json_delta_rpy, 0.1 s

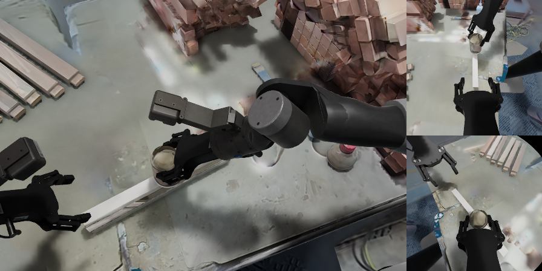R 420 -16 137, 41 57 -71, 81 -59 0, 55. L 416 154 160, 3 -72 -69, -100 -4 0, 71. Camera 125 59 766, 43 -22 -87, -46 -89 0

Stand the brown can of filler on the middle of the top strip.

{"right": {"position": {"x": 0.0, "y": 2.0, "z": -0.8}, "grip": 0.20}, "left": {"grip": 1.00}}
